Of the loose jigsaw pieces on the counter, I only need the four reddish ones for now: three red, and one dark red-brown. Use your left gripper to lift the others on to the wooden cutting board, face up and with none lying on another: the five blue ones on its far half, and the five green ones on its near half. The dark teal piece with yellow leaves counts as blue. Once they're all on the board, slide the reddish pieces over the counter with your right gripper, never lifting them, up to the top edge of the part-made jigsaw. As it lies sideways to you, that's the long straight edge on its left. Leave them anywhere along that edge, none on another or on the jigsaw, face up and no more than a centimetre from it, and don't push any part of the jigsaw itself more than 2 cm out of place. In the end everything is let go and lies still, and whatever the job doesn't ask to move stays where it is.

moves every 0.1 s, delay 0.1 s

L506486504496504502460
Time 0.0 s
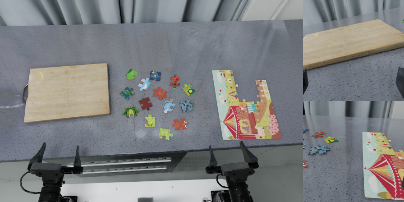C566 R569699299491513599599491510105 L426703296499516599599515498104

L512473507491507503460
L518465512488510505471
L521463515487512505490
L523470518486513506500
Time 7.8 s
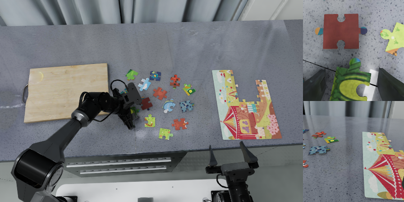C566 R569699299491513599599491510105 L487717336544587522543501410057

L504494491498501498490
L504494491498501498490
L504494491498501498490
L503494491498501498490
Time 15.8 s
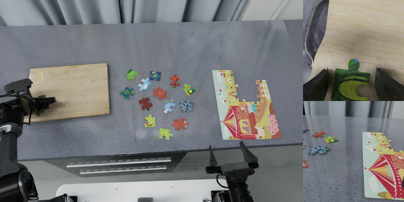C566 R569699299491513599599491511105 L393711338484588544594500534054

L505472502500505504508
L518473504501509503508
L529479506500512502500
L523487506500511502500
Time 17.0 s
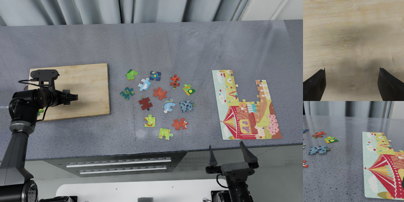C566 R569699299491513599599491511105 L421700343502588547600498500061

L533502508501514504500
L520504507501509503500
L515505507500508503500
L514506507500508503500
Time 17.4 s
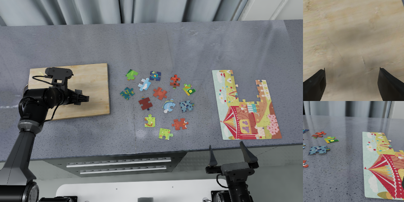C566 R569699299491513599599491511105 L431699344508588548599499487061

L515505508500508503500
L513506507501507503500
L510505507501506503500
L508505506501505503500
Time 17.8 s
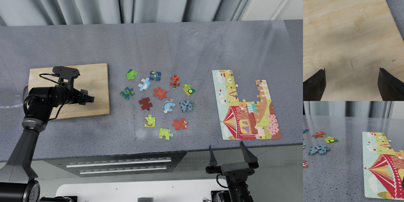C566 R569699299491513599599491511105 L436699344511588547598499481061

L507505507501504503500
L507505507501504503500
L504505507501503503500
L501505507501502503500
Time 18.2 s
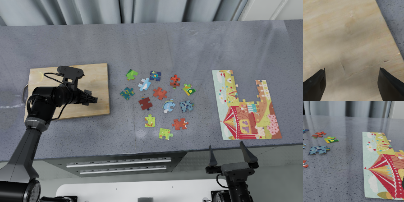C566 R569699299491513599599491511105 L439699345512588547597499477061

L498505507501501503500
L495505507501501504500
L493505508502501504500
L494505508502500504500
L494505507501500504500
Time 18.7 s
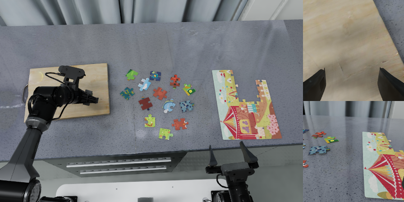C566 R569699299491513599599491511105 L439699345512588547597499476061

L494505507501500504500
L494505507502501504500
L494505507502500504500
L494504507502500504500
L494505507501500503500
L494505507501500503500
L494505507502500504500
L494505507502500503500
L495505507501500503500
L494505507501500504500
L494505507501500503500
L509505510502505503500
L524505513503510502500
L536505515503513502500
L541505513503515502500
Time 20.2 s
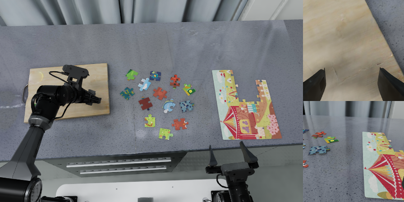C566 R569699299491513599599491511105 L445700346516587546595499469061

L543506510502516502500
L536506508502515502500
L536506508502515502500
L537507508502515502500
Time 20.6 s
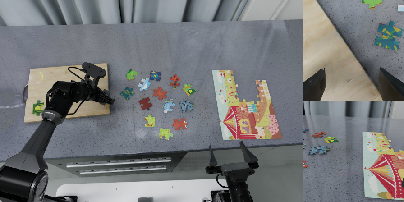C566 R569699299491513599599491511105 L459701348524587543589499454061

L536507508502514502500
L531508507503512502500
L525507507503510502500
L521506508503508502500
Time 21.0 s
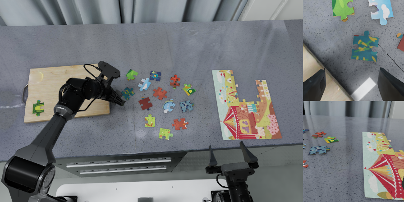C566 R569699299491513599599491511105 L470703349530587539581499442061

L517505509504507501500
L514504509504505501500
L511503508504504501500
L510502509504504501500
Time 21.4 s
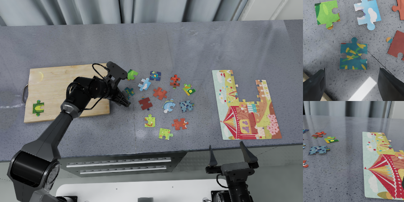C566 R569699299491513599599491511105 L475704350532587538577499437061

L510501509504504501500
L507501508504503501500
L504500507504501501500
L502500506504500501500
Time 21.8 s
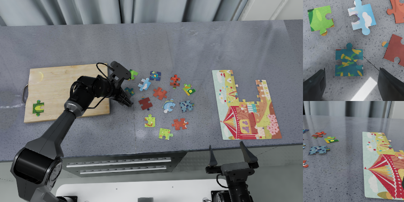C566 R569699299491513599599491511105 L477705351533587537575499434061

L498501506503500502500
L495502506503500503500
L495502506503500503500
L495502506503500502500
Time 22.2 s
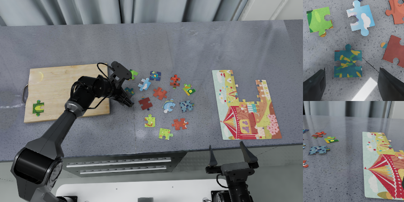C566 R569699299491513599599491511105 L477705351533587537575500434061

L496502505502500502500
L496502505502500502500
L496502505502499502500
L496502505502500502500
L496502505502500502500
L496502505503500502500
L496502505502499502500
L496502505502500502500
L496502505502500502500
L496502505503500502500
L496502505502499502500
L497516509
L498529512501500501500
L499532512
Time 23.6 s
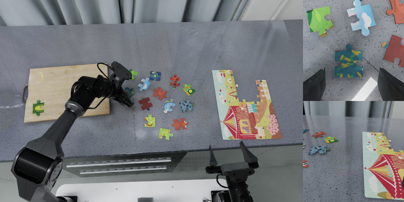C566 R569699299491513599599491511105 L477707352533587537575500434061

L499528509
L498520506
L497516506503500502500
L497514505502500502500
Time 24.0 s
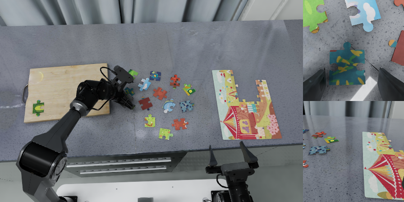C566 R569699299491513599599491511105 L478715352533587536575499434061

L496513505501500502500
L496510505
L496507504
L496507504501500502495
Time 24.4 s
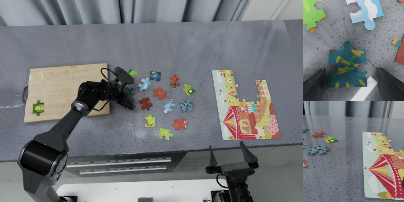C566 R569699299491513599599491511105 L478716352533587536575499434061

L496507504501500502495
L496507504501500502490
L495507503501500502490
L496507503501500502490
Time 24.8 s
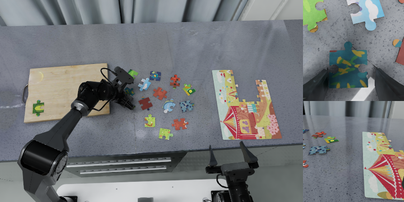C566 R569699299491513599599491511105 L478717353533587536575499434049

L496507503501500502490
L496507503501499502490
L496507502500499502490
L496507502500500502495
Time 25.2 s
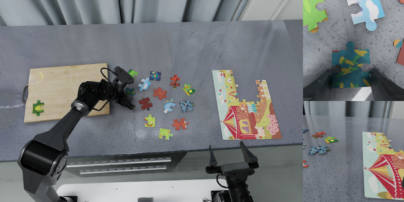C566 R569699299491513599599491511105 L478717353533587536575499434044

L496507502501500502495
L493494502502500503495
L491481503503500503505
L480465501502500502500
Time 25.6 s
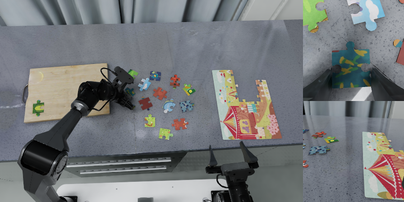C566 R569699299491513599599491511105 L478716352533588535575499433044

L469450501
L457459504503495501500
L452476507502492503500
L452491508501490504500
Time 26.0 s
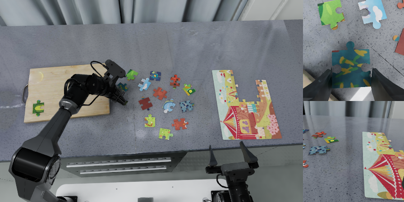C566 R569699299491513599599491511105 L468704353532587537577499436044

L461498507501491504500
L465497506502492503500
L468497505501492502500
L470497505501492502500
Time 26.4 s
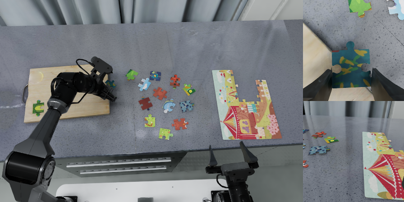C566 R569699299491513599599491511105 L458702354527588539582500443044

L473498505501493502500
L477498504501494502500
L480499503501495503500
L482499503501496503500
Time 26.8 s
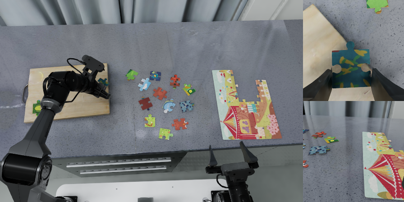C566 R569699299491513599599491511105 L452702355525588540585500448044

L483499502501496502500
L484499502501496502500
L487499502502497502500
L491500502501498502500
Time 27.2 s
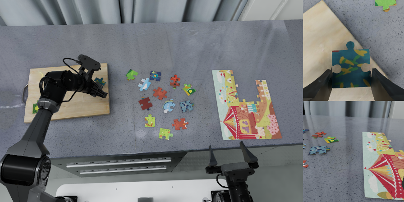C566 R569699299491513599599491511105 L450701355524588541587500450044

L494499503502499502500
L497498504503499501500
L497498504
L496498504
L495498504
L495499504
L495498504502499501500
L495498504
L495498504502499501500
L496498504503499501500
L496498504503499501500
L496498504502499501500
L495499504502499501500
L495499504503499502500
L496499504503499502500
L481496505503495502500
L464494507503490502500
L453492508502487503500
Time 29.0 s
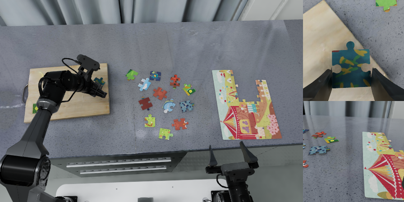C566 R569699299491513599599491511105 L445700356522588543589500454044

L447494510502485503500
L448496511503485503500
L448496512504485503500
L461497510504489503500
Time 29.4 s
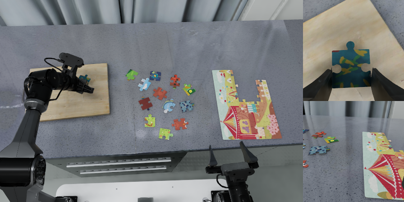C566 R569699299491513599599491511105 L433700357516588545594500467044

L460496510504489503500
L456497511504488502500
L450497512503486502500
L460498510503489503500
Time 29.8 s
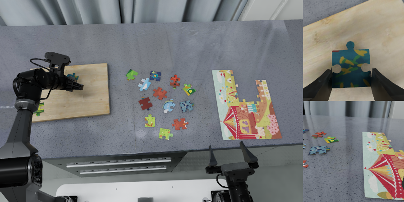C566 R569699299491513599599491511105 L421699358510587548598501478044

L461501510503489503500
L456502510502488503500
L450503511502486503500
L459502509502489503500
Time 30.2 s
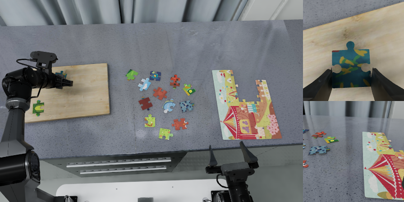C566 R569699299491513599599491511105 L410699360505587549599500490044

L459504509502489503500
L456506510503488503500
L450507511503486504500
L448513509503486504500
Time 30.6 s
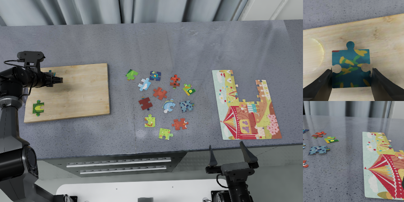C566 R569699299491513599599491511105 L399701361499587549600500501044

L451517507502487504500
L467519506502491503500
L482519505502495501500
L490518504502498502500
